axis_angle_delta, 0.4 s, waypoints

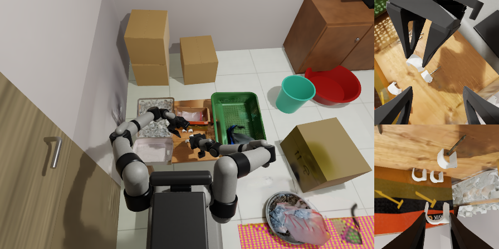R 428 -61 98, 68 37 -63, -43 90 6, 26. L 437 1 140, -34 -47 -82, -81 59 0, 58. Camera -177 -12 1292, 50 -1 -86, -2 -100 0

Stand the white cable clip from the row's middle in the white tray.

right position: -1.3 2.8 2.7; rotation: 0.10 -0.32 0.94 24.0; gripper: 2.5
left position: -0.1 0.1 -0.4; rotation: 0.85 -0.44 0.27 0.6; gripper: 5.8
